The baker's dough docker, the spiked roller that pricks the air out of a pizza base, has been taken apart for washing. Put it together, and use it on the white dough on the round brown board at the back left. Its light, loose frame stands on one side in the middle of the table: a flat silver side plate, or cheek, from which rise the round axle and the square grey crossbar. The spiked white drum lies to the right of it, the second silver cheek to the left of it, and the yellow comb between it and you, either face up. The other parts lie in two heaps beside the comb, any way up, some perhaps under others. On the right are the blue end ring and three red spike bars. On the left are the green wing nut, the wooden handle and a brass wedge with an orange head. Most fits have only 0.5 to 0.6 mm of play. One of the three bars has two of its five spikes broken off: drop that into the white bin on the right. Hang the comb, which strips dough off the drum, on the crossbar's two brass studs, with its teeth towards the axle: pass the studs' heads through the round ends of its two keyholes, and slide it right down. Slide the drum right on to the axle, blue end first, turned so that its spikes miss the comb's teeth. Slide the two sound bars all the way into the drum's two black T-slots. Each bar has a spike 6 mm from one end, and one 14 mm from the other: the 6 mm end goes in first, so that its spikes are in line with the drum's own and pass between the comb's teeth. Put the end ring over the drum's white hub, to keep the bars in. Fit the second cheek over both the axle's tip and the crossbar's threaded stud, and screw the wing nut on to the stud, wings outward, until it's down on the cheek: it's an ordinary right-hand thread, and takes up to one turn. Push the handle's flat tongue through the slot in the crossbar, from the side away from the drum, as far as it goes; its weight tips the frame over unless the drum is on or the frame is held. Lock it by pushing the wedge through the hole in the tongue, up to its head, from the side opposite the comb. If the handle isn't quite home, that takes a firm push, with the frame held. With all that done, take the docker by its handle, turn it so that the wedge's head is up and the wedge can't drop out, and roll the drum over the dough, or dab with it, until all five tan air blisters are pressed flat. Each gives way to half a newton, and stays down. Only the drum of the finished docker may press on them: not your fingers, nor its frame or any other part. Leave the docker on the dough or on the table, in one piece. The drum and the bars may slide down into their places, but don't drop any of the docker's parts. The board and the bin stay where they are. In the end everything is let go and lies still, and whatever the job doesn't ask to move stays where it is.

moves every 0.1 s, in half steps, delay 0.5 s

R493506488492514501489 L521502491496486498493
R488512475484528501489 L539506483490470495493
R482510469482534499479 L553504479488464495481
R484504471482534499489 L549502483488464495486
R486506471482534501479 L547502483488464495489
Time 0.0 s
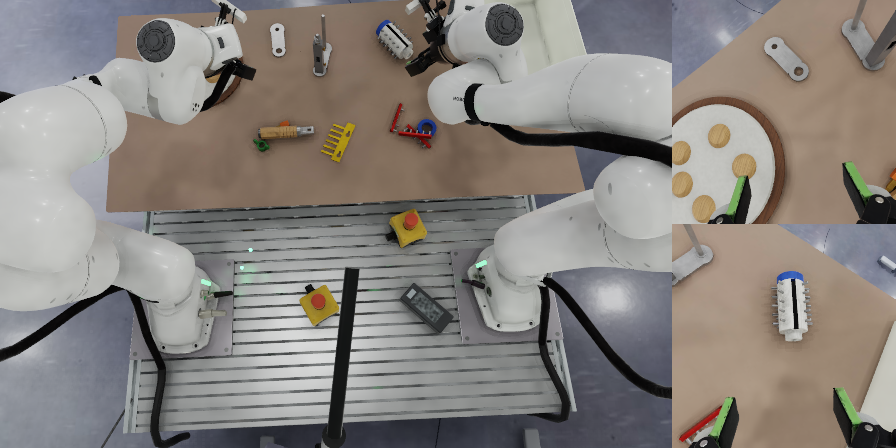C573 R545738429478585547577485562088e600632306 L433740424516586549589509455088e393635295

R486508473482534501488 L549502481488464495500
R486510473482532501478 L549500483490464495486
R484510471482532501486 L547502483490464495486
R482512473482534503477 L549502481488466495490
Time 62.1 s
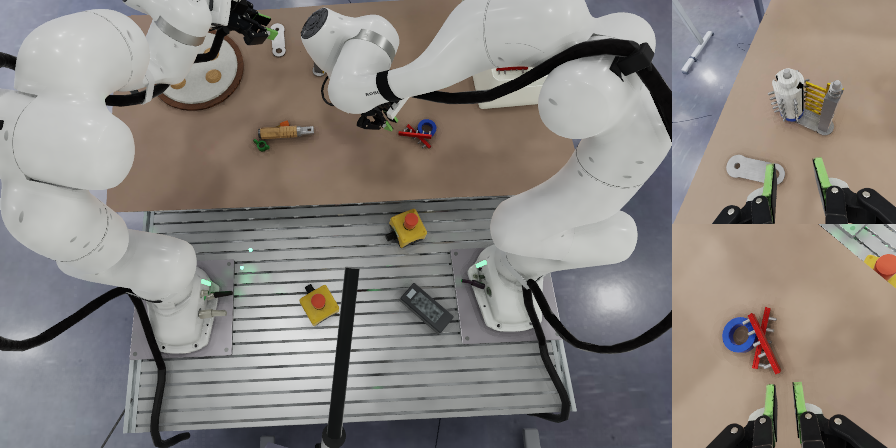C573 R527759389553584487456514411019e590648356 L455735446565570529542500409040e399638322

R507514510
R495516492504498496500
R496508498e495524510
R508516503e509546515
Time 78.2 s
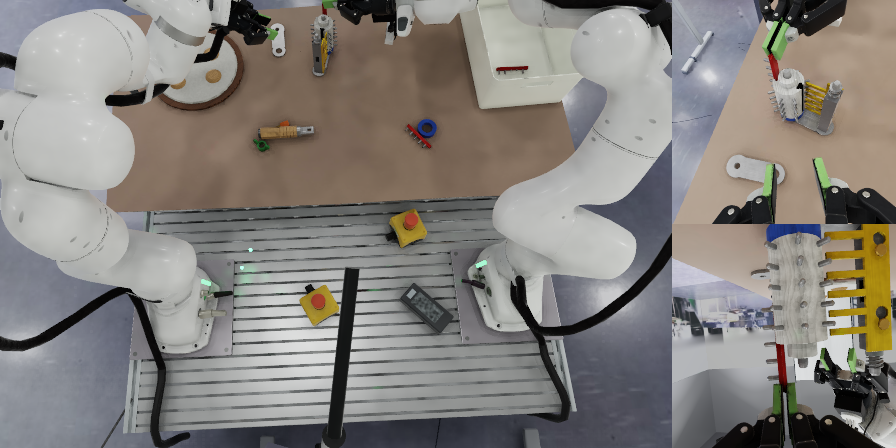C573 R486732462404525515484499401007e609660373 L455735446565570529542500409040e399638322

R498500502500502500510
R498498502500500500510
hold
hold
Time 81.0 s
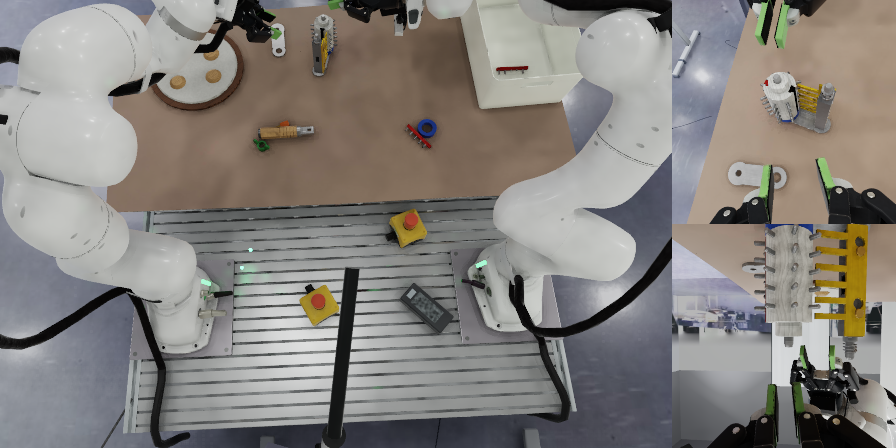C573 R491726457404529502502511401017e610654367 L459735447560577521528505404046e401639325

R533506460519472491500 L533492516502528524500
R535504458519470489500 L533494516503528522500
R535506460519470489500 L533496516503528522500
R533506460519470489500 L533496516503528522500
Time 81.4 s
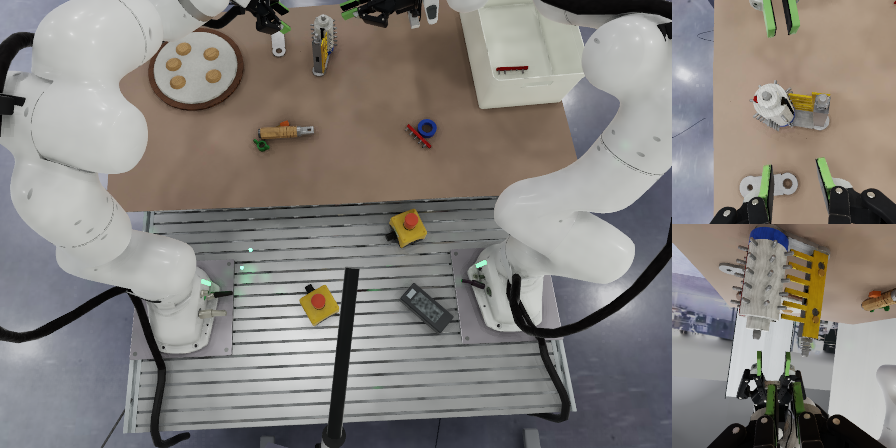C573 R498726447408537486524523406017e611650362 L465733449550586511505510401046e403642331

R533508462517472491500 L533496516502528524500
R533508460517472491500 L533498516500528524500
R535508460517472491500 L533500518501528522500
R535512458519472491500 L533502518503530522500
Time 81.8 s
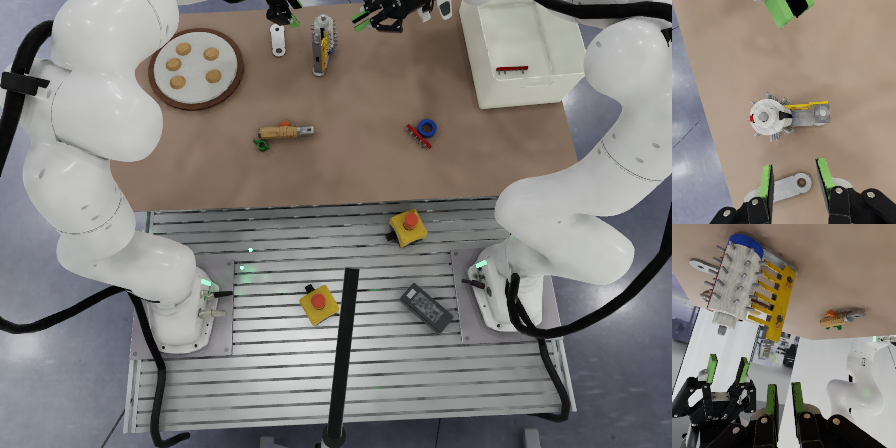C573 R505727439416547473545533417017e610647359 L472732451536593504483511402046e407646338

R533512458519470489500 L531508516503530522500
R533512456519470489500 L531510514502528524500
R533512458519470491500 L525524514503526520500
R535514458519472491500 L521534511501522516500
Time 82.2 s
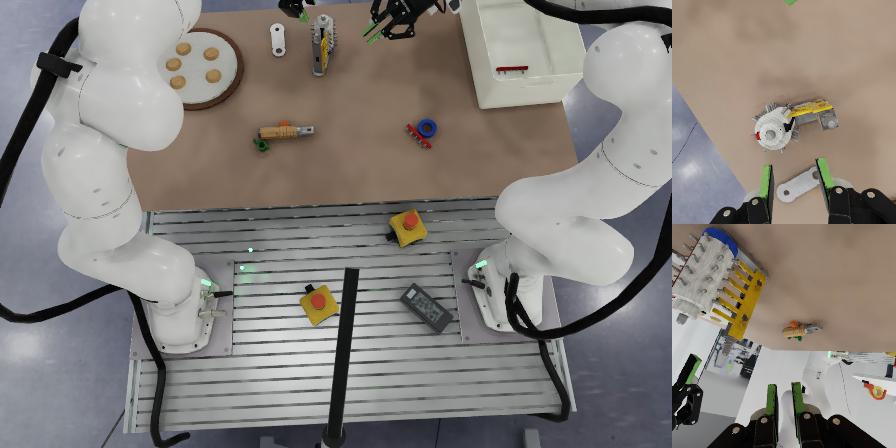C573 R513729430428558462566539435017e608644355 L479732455518598499458507410046e414653347

R533516458517472491500 L512526507499512508500
R531516458517472491500 L504508504
R533516460517472491500 L500494500
R535518460519472491500
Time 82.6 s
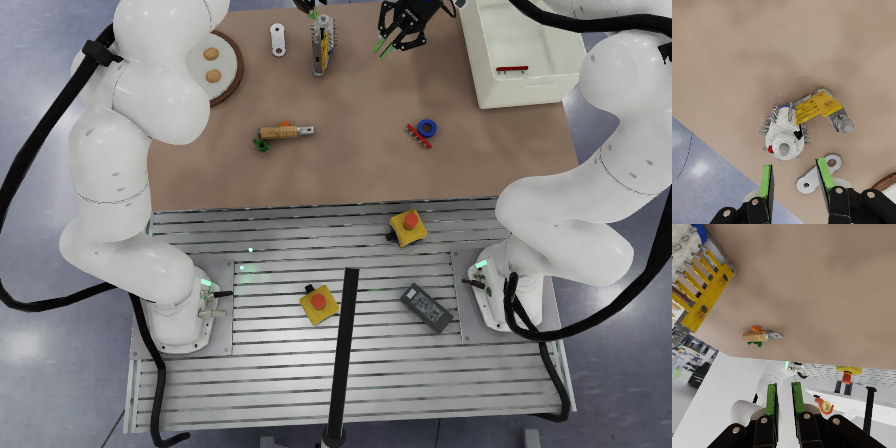C573 R519731422441568456579540455017e605641350 L484734457504600499442502419046e420660353

R531518460519470491500
R529518462519470491500
R528518464519472491500
R530520464519472489500
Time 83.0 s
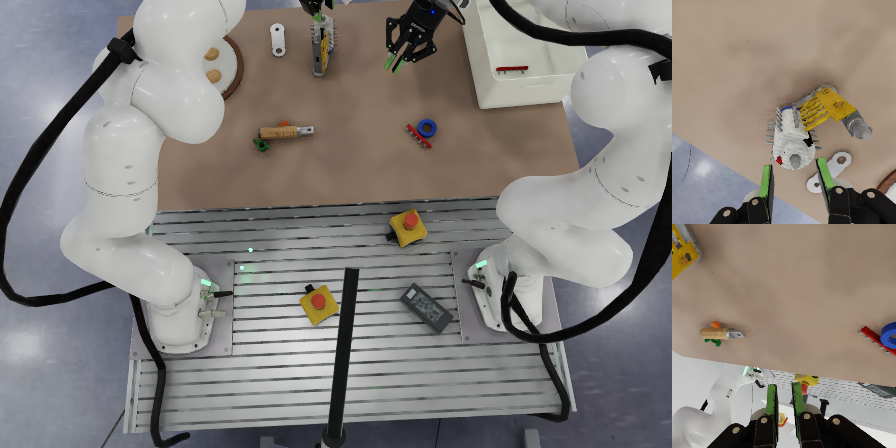C573 R526735414455577454589539477017e599637342 L486737458500600499438500421046e423664356

R529522462519470491500
R527522462519470491500
R530522464518472493500e463504429
R530526464519474491500e471506428
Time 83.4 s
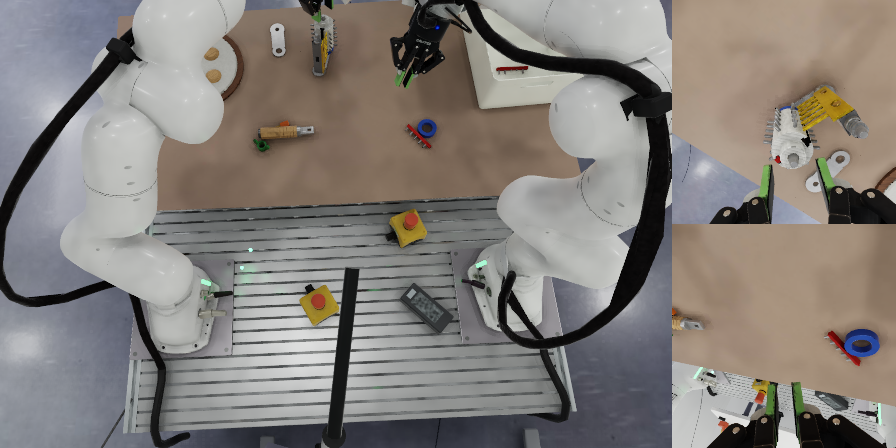C573 R532738407471586458594533502017e589635330 L486737458500600499438499422046e423664355

R528528464517472491500
R530528466519470491500
R530528466519470491500
R530530464519472491500
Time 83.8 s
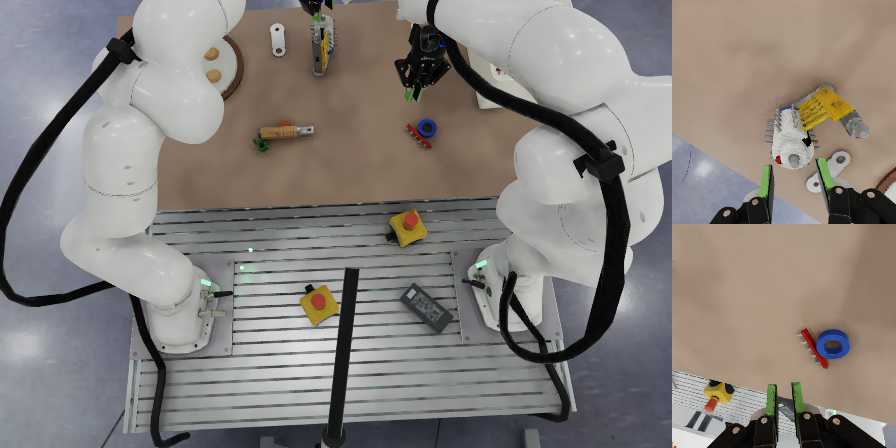C573 R539742399486593465593524527017e578635315 L486737457500600499438499422046e423664355

R528534466519474491500
R524530471516476493500
R517524479510482495500
R511524489504492498500
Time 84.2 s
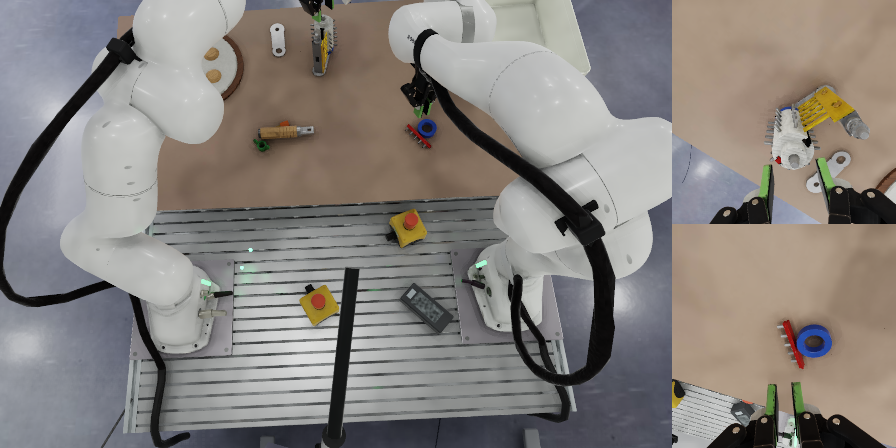C573 R545747391501597477585511551017e572638298 L486737457500600499438499422046e423664355

R506524496502496502500
R504526496
R502524496502496500500
R502520496
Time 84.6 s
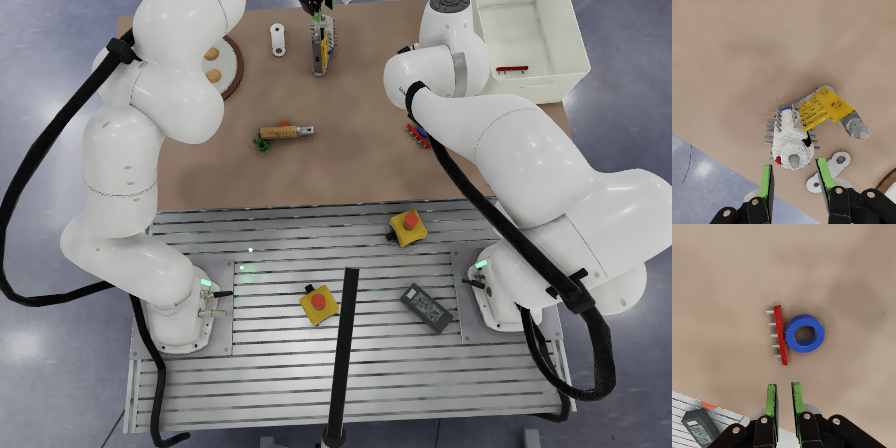C573 R549752386509599488577501563017e570641287 L486737457500600499438499422046e423664355

R502520496
R502520496
R500520498502498500500
R500514498
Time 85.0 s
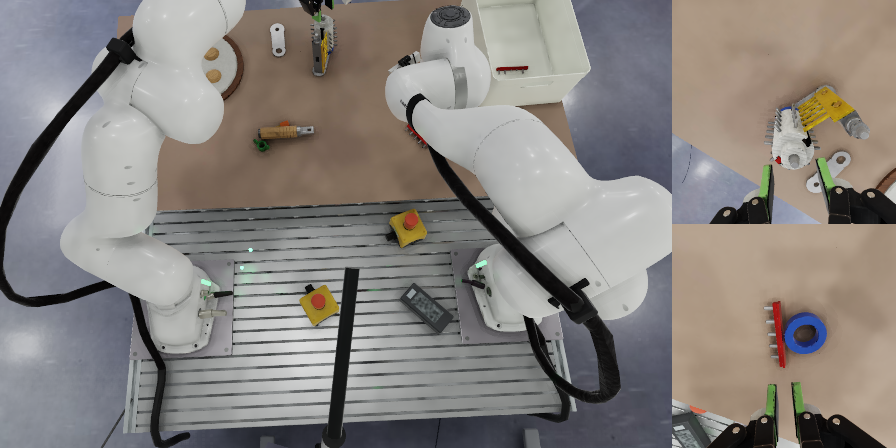C573 R551756385510599489576500565017e571642285 L486737457500600499438499422046e423664355

R500508498
hold
hold
hold
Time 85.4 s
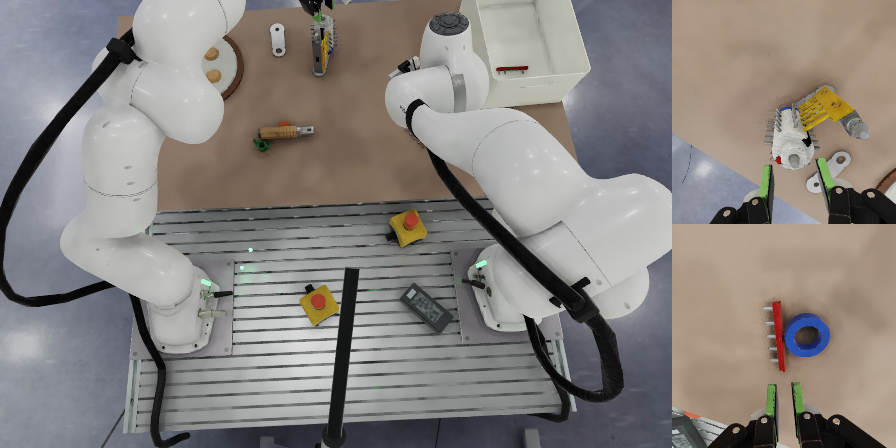C573 R551758385510599490576499566017e571642285 L486737457500600499438499422046e423664355

R504520496 L500514500
R504532494 L500524498
R504538494498498500500 L500528498
R502522500 L500514500
R502516502 L500508500
R502516500 L500510500
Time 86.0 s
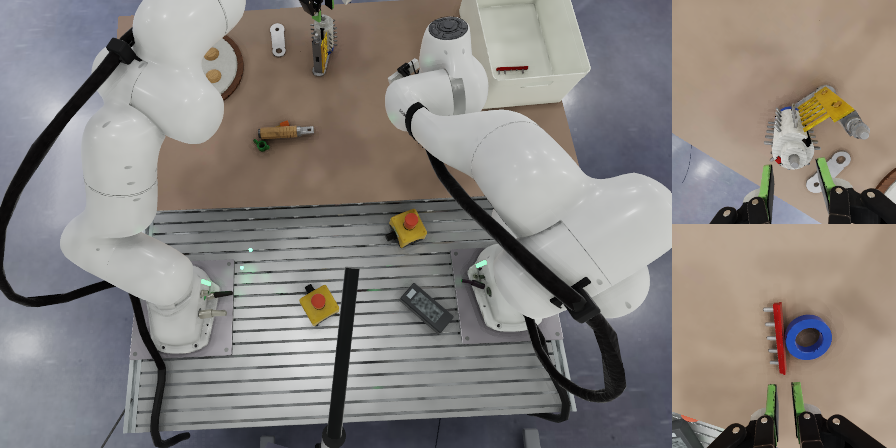C573 R551760384510599490575499566017e571641286 L486738457500600499438499422046e423664355

R500520498 L500514500
R500518500 L500512500
R500518500 L498508500
R500512498 L498504500
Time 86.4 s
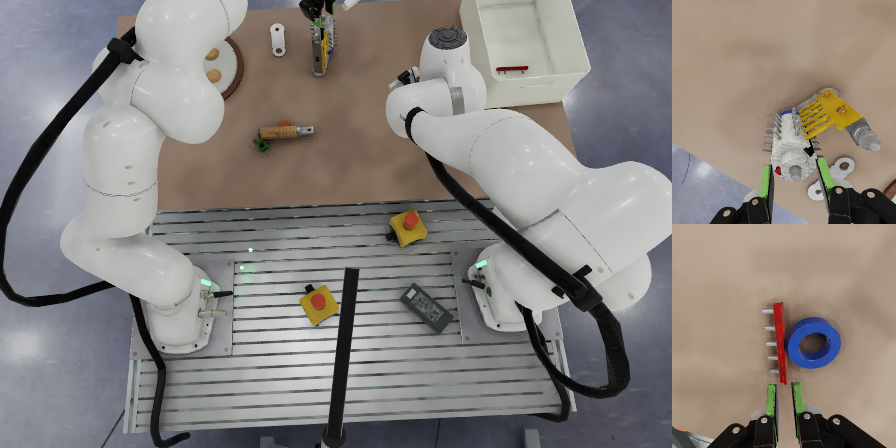C573 R552765384510599490575499566017e570641289 L486742457500600499438499422046e423664356

R500510498 L500502500
R498510500
R498510500 L500500498500500500460
R500506500 L500500498500500500460
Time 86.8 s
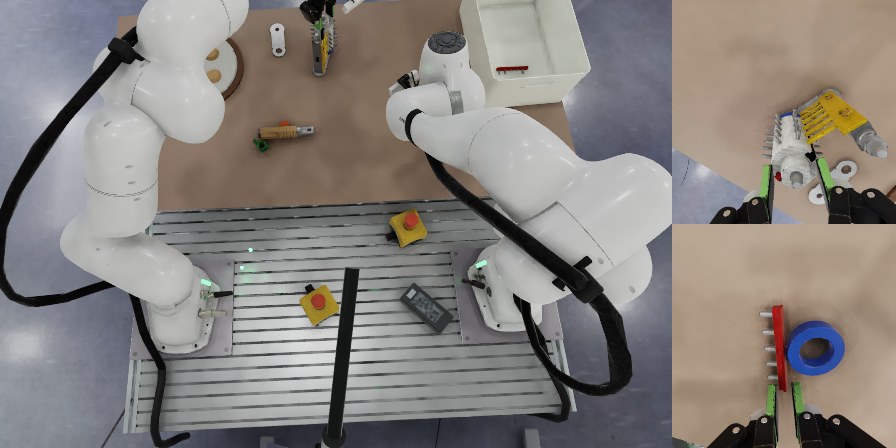C573 R553768383510599490575499567017e570640291 L486744457500600499437499422046e423664356

L500500500500500500460
L500498500500500500469
L500498500500500500471
L500498500500500500471
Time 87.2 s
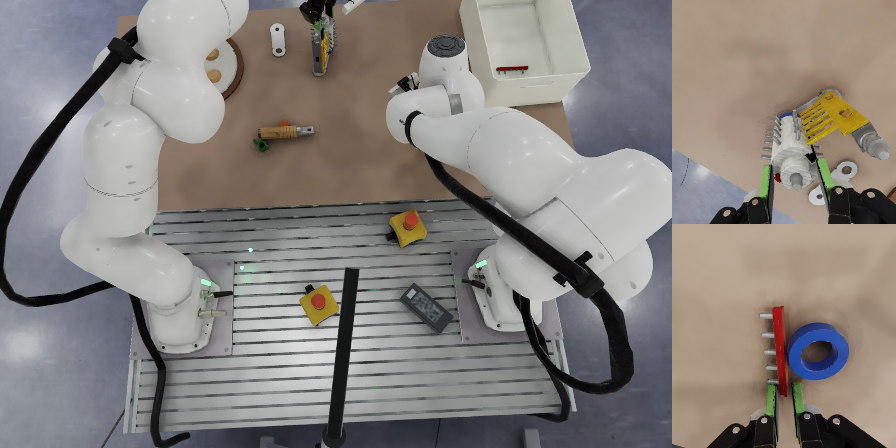C573 R553770383510599490575499567017e570640292 L486745457500600499438499422041e423664356

L500498500500500500471
hold
hold
hold
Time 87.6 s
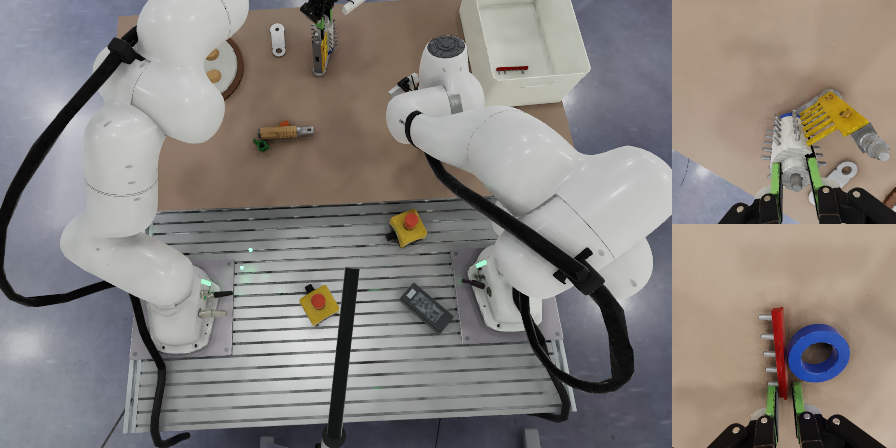C573 R553770383510599490575499566017e570640292 L486745457500600499437499422029e423664356

hold
R500500500500500500483
R500500500500500500483
R500500500500500500486
R500502500500500500492
R500502500500500500492
R500500500500500500492
hold
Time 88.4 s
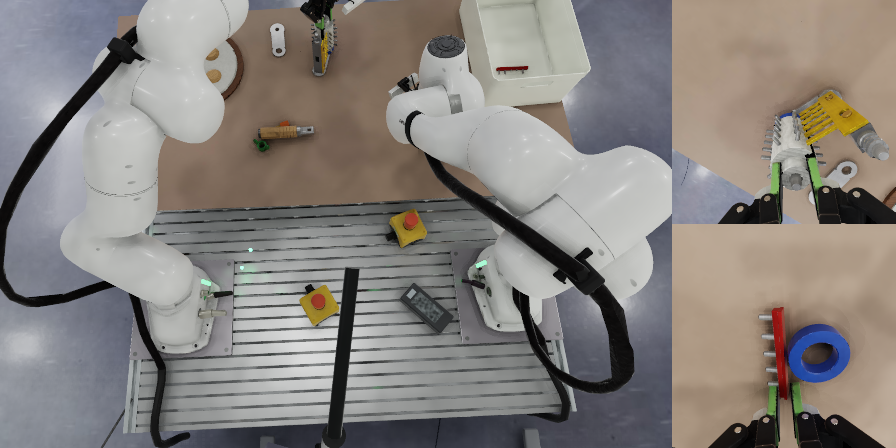C573 R553770383510599490575499566009e570640293 L486745457500600499437499422029e423664356

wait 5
L500500500500458500490
L500500500500418500490
L502500498502408500490
L504502498502408500490
L502502498500406500490
L500502500500406500490
L502502500500408500490
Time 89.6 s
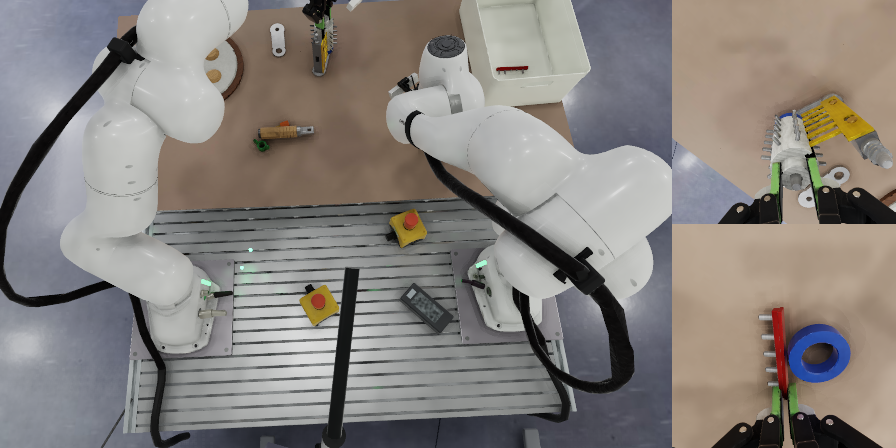C573 R553770383510599490575499566008e570640293 L485745458500600499464499407029e423664355

L504502500500408500490
L504502500500408500490
L502500500500408500490
L504500500500408500490
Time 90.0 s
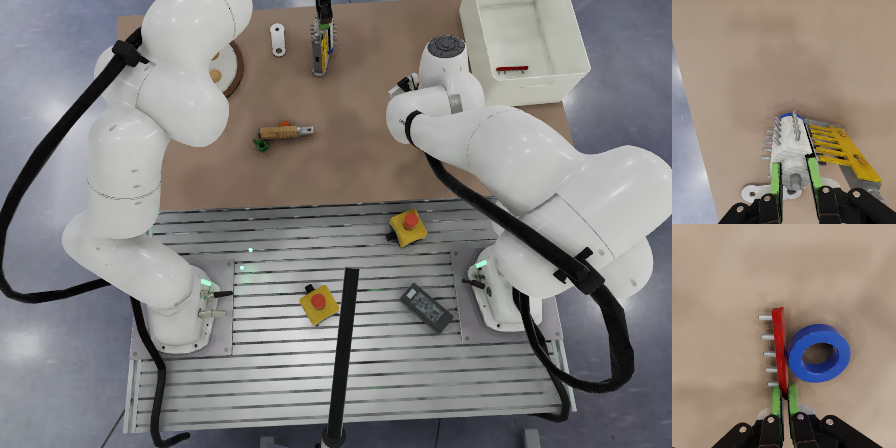C573 R553770383510599490575499566008e570640293 L485745458500600500534500406029e425664354

L502500500500406500490
L502502500500406500490
L504502500500408500490
L504500500500408500490
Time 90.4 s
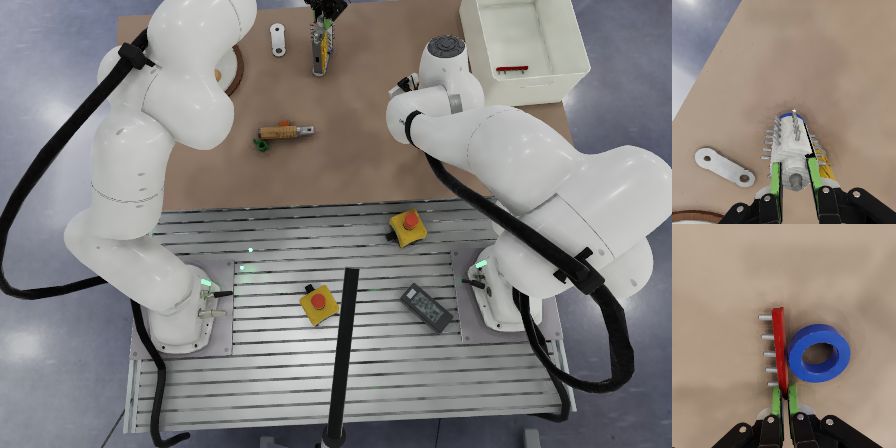C573 R553770383510599490575499566008e570640293 L485745458500600500591500458029e427664353

L504500500500406500490
L504500500500448500490
L502500500502488500490
L502502502500500500517
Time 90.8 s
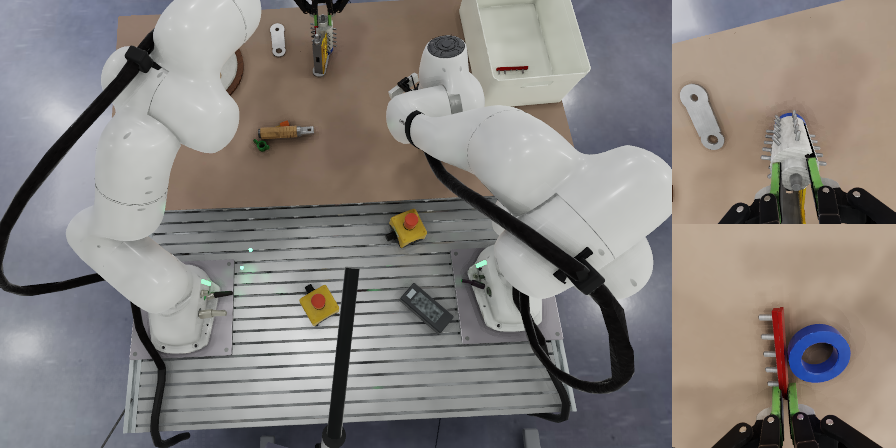C573 R553770383510599490575499566008e570640293 L485745457500600500598500518029e429664352

L500502502500500500517
L502500500500500500517
L500500502500500500510
hold
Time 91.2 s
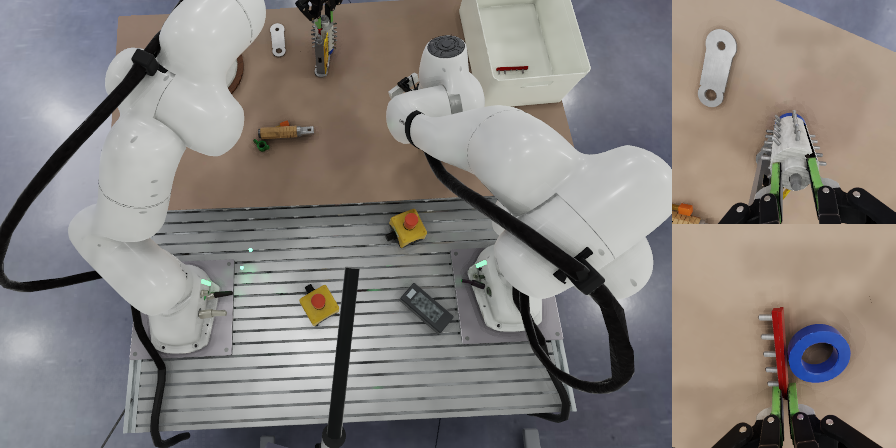C573 R553770383510599490575499566008e570640293 L485745457499600500583501556029e430664351

hold
hold
hold
hold
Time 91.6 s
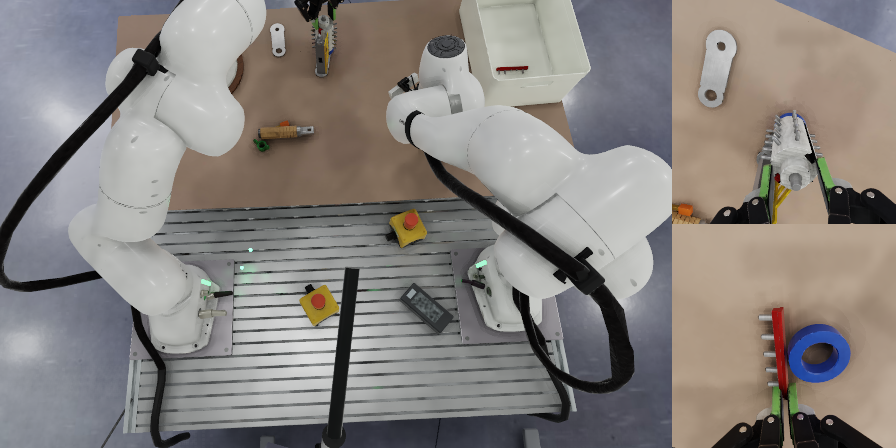C573 R553770383510599490575499566008e570640293 L485744457499600500583501556046e431664351

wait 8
R498464502496504502493 L498470498504506498494
R496426504494508506493 L496440498506512498494
R491410507485516509493 L487442491514522497500
R488428507479522513493 L477472486518530497500
R487448515473526516493 L475498484520532495500
R484448523473526516493 L475496484518532495500
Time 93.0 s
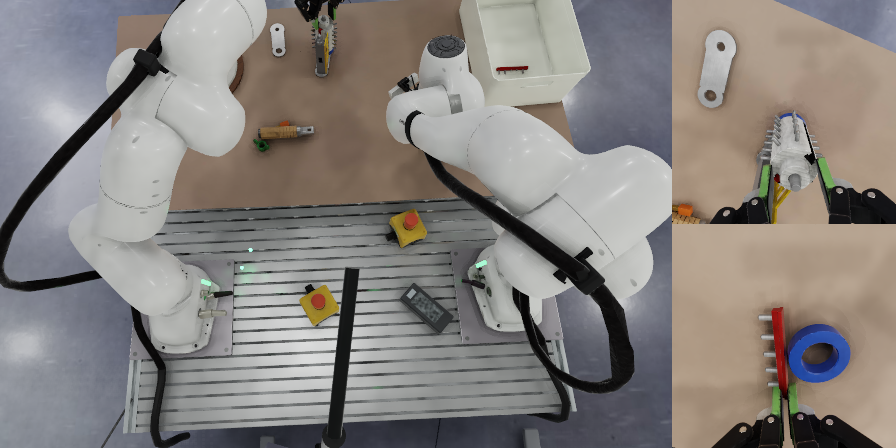C573 R553769383509599489575500566008e571640292 L485744457500600500584500554044e430663350

R479448521475526514493 L475492484518534495500
R474450522475526514493 L475496482520534495500
R472452526475526514493e539482571 L475500482520532495500
R474454532475526516493 L475500482520532495500
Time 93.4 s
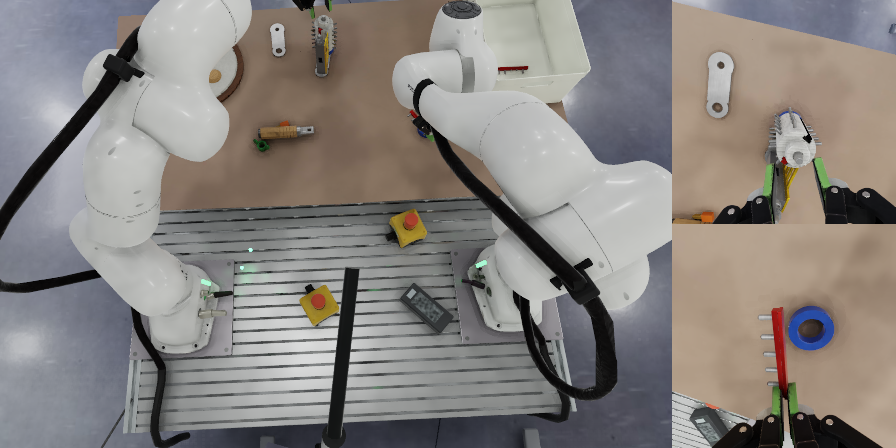C573 R550752386496596473585517550008e573638295 L481735456504599513594491533040e424653342

R472456534477524515493 L477502484518534495500
R468456534477524515493 L477502484518534495500
R463458538477526515493 L479502483518534495500
R463462540475526516493 L479502483520532495500
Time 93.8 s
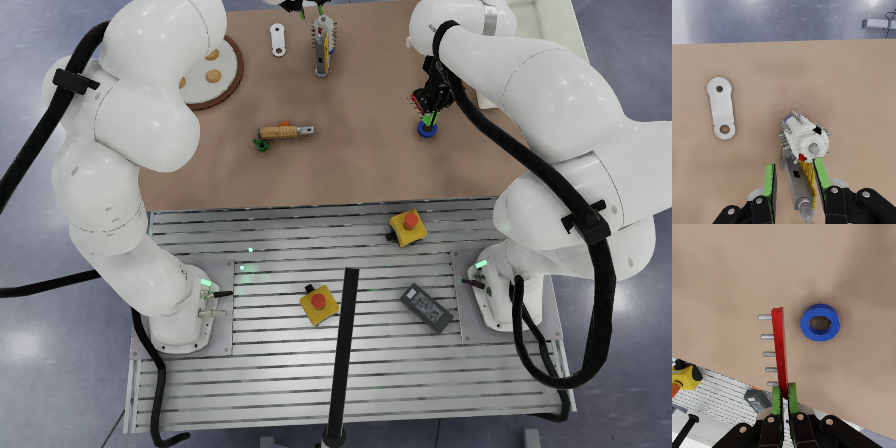C573 R546744390482590461590532531008e578635307 L477733454511597523598486511040e417646335

R465464540475526516493 L479504481520532493500
R463466540475526514493 L479504481518534493500
R463466542477526515493 L479506481518534495500
R463468542477526515493 L479504483518534495500
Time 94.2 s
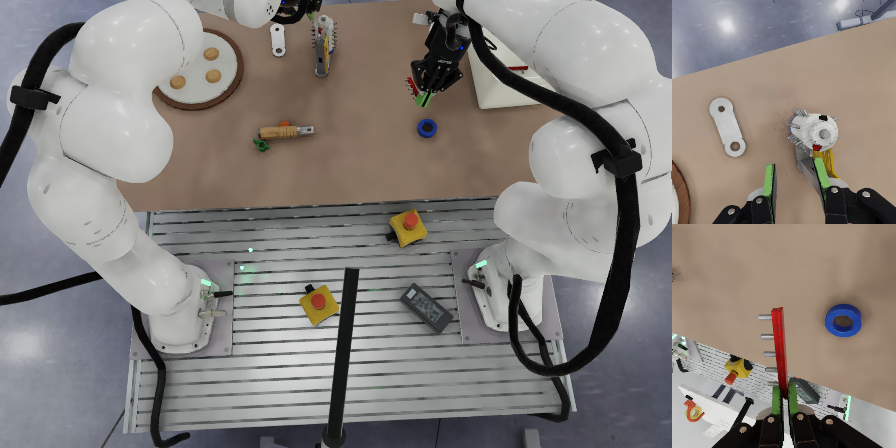C573 R539735397464580452589544507008e586634322 L472733452520593532597484484040e410642329

R463470544477526517493 L481504483518534493500
R463472546477524517493 L479504483518534493500
R461474548477526517493 L479504483520534495500
R461476548477526515493 L479504481520532495500
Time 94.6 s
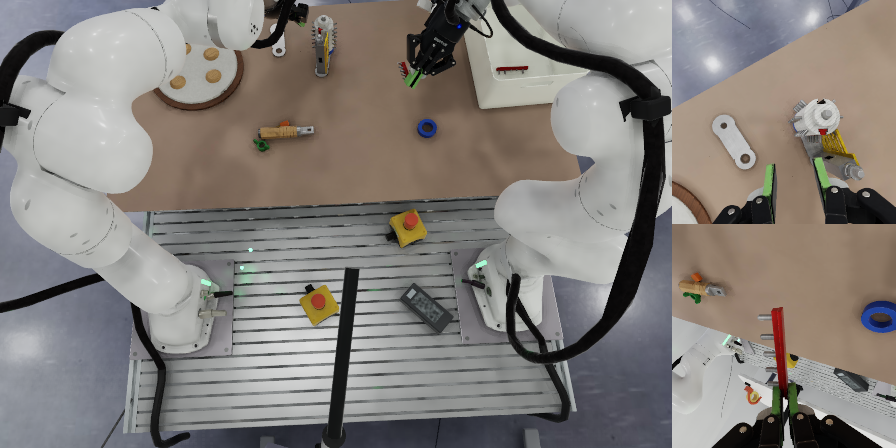C573 R532729405446566447583553482008e595635334 L467734449532587538590485459040e405639324

R459476545477526515493 L477502482518534493500
R459478547477526515493 L477502482518536493500
R461480550477526517493 L477502484518534495500
R463482548477526517493 L477502482518532495500
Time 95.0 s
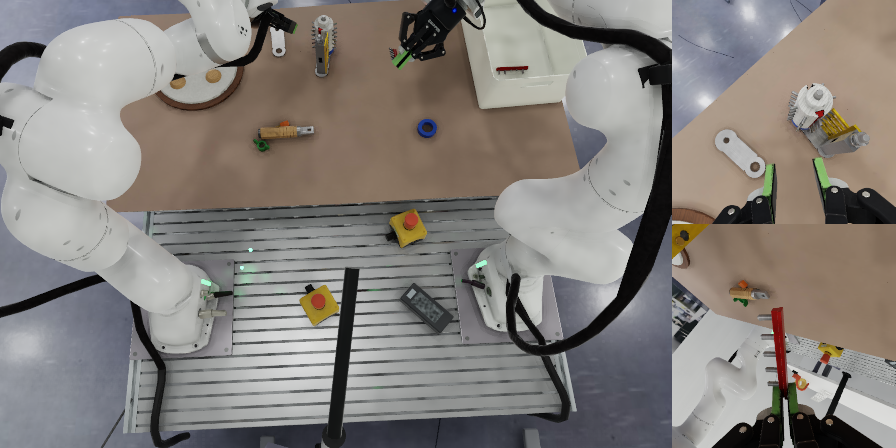C573 R525723414430550449571556457008e601638344 L463735446544580540576489436040e402638321

R461482548477526515493 L489500485510518497500
R461482548477526515493 L496498494504506498500
R461484548477526515493 L504500496
R463486550477528517493e497510518 L502502496
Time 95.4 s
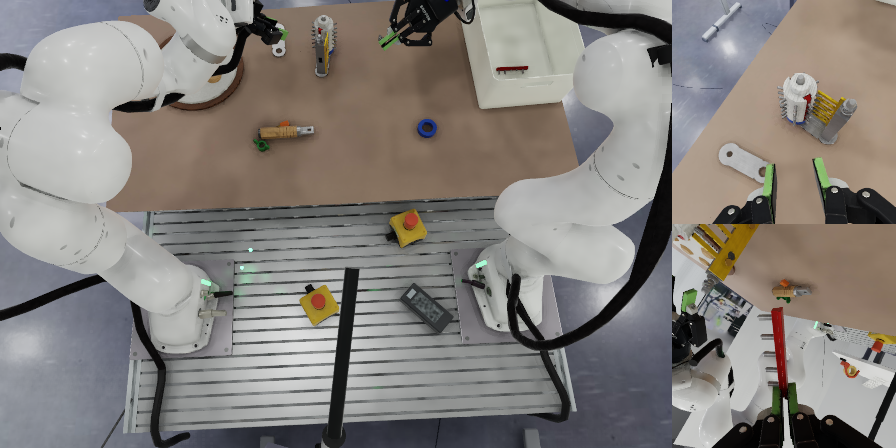C573 R516719424416534457555553435008e606642351 L458736444557573538558497419040e399637319

R463488548479528517493e495510516 L498502496
R461490546479526515493 L498502496
R461492550477526515493
R463492552477528517493
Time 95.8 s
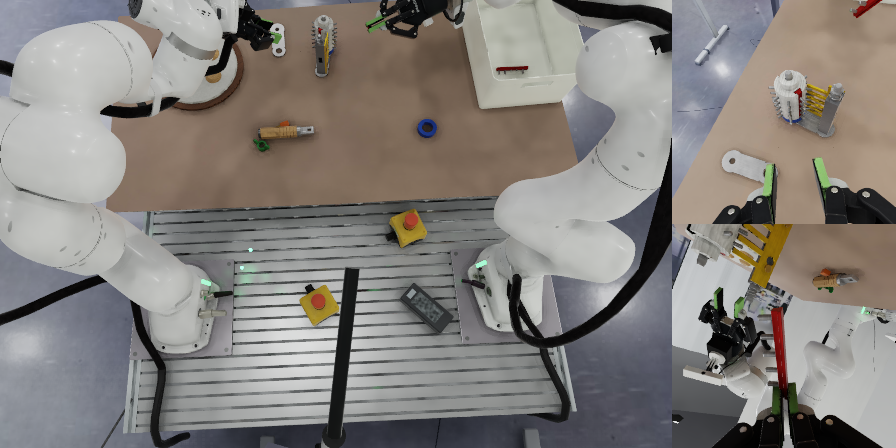C573 R509716433407518469536545418008e608645356 L457735443561570536551500414040e398637318

R461494552477528515493
R461494550479526515493
R461496550479526515493
R465502550479526515493
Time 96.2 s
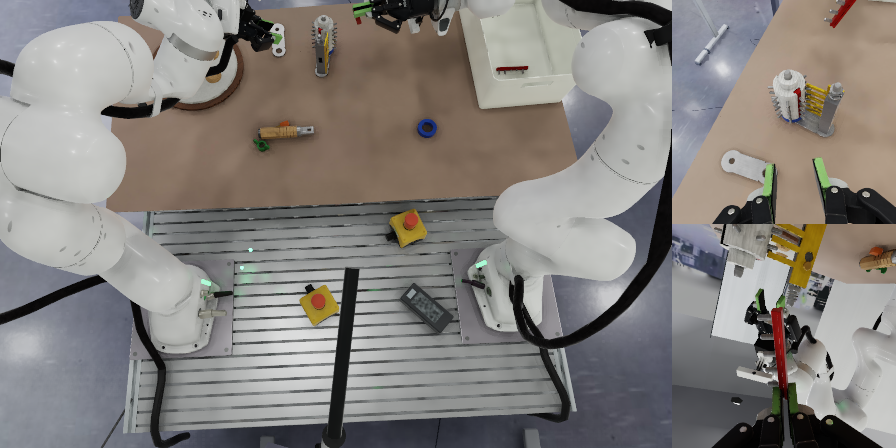C573 R501715443401504486514532406008e607647359 L457736442561570536551500414040e398637318

R478502531487516509493
R482502527491514507493
R486504529487516509493
R482510527487518509493
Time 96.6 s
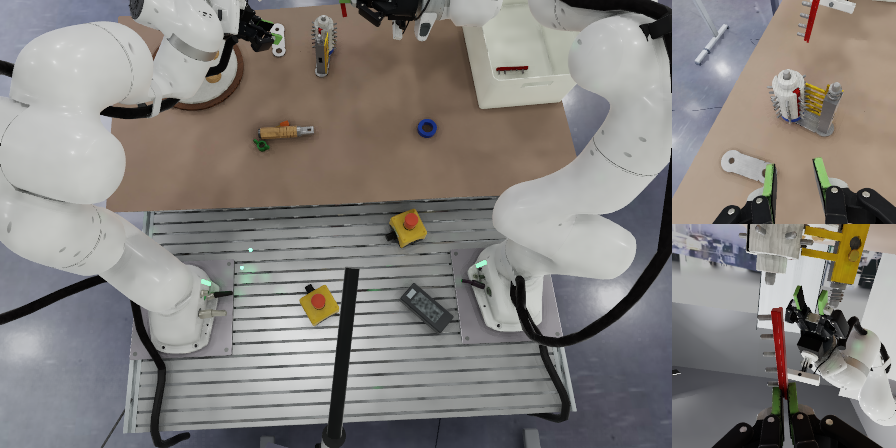C573 R493714453400493506493516401008e607650363 L457736442561571536551500414040e398637318

R487506517494510506493
R497506514498506502493
R499508508
R498514506
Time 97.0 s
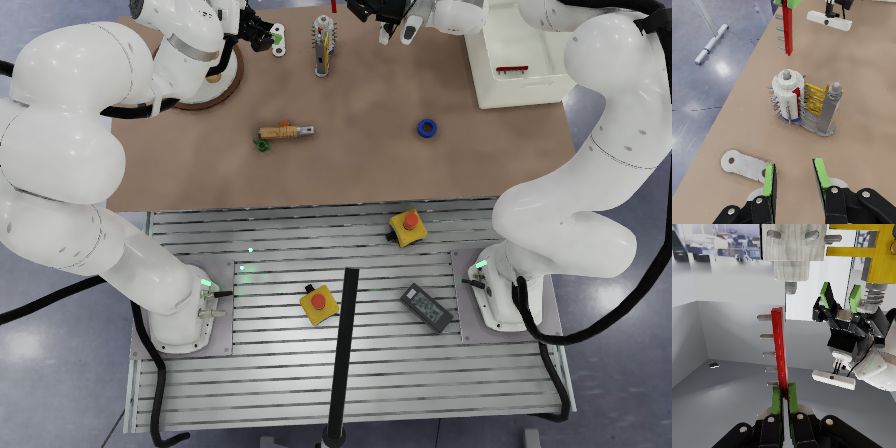C573 R489716459402488519481504402008e606653367 L457736442561571536551500414040e398637318

R500512506500502504493
R499510508
R500512506500504502493
R500506506
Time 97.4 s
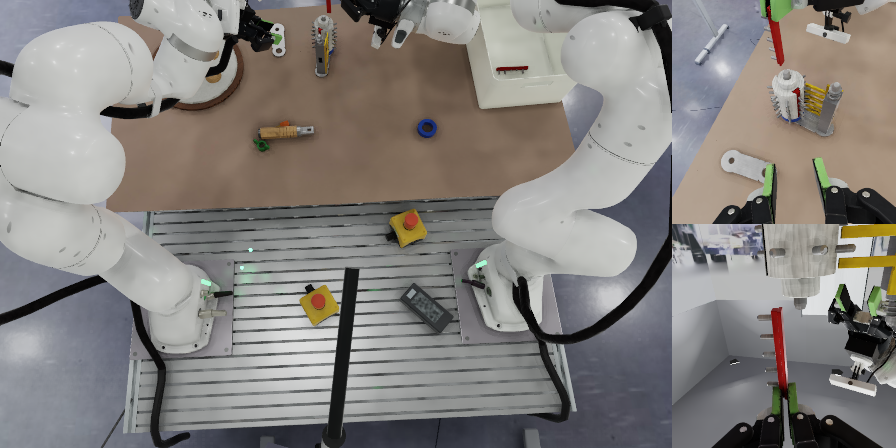C573 R487718461404487524476501403008e606655369 L457736442561571536551500414040e398637318

R500500504
R500496504
R502496504
R502496504
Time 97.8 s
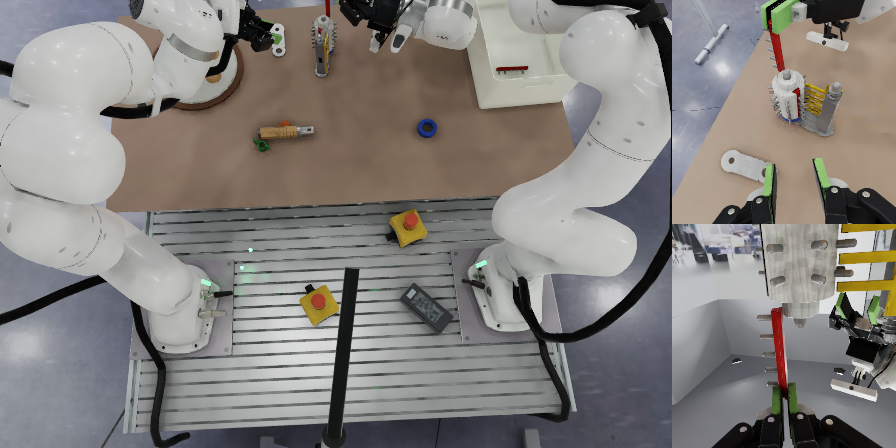C573 R487722461404486525475500403008e607657371 L457736442561571536551500414040e398637318

R502498504
hold
hold
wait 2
R498500500500514502493
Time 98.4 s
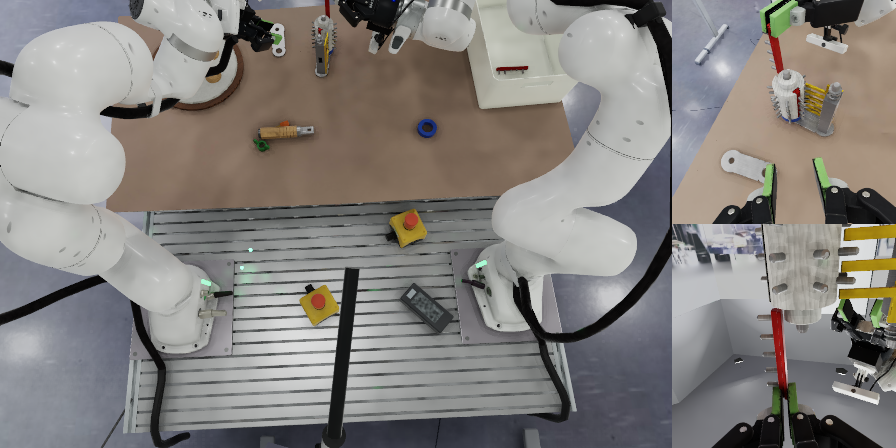C573 R487722462404486526474500403008e606658371 L457736442561571536551500414040e398637318

R498500500500528502493
R496504494500534500493
R500498494500532498493
R504498500500534500493
R502502496500534500493
R500500494500520500493
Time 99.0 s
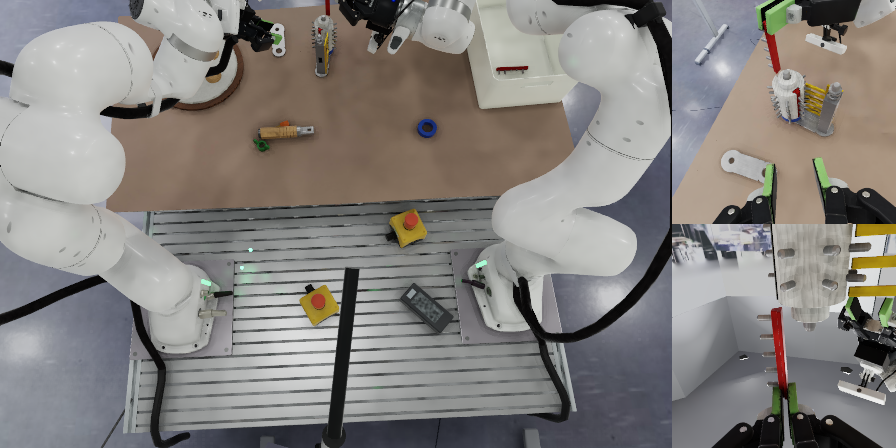C573 R486722462409485537462499407008e605656370 L457736442561571536551500414040e398637318

hold
R504496502
hold
hold
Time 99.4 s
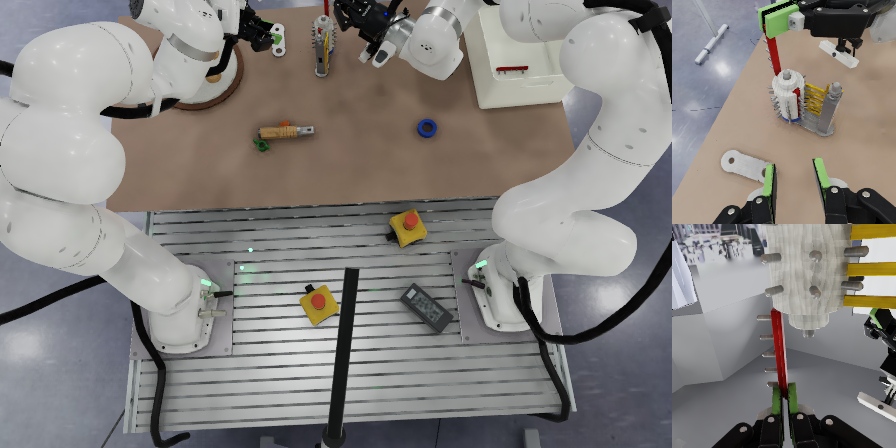C573 R486722462418485556444500417008e604653367 L457736442561571536551500414040e398637318

hold
hold
R500502500
hold
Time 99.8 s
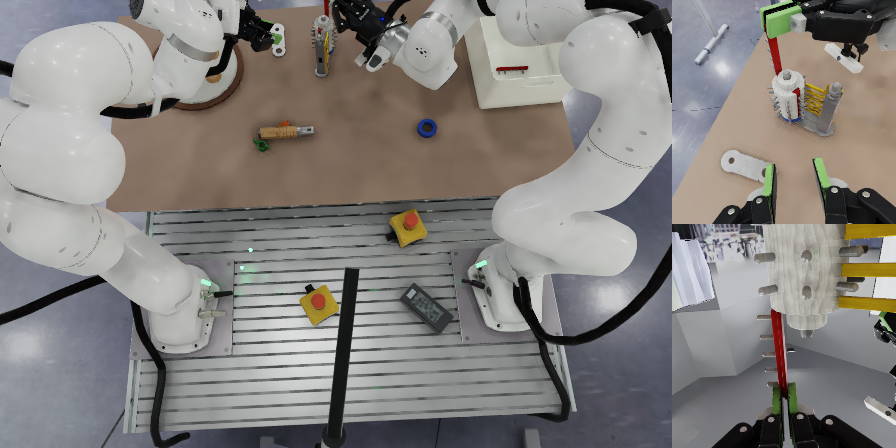C573 R486722462420485558441500419008e603652366 L457736442561571536551500414040e398637318

R500502500
R502504500
R502504500
R502504500
hold
R500502500
R500502500
R500504500
R500504500
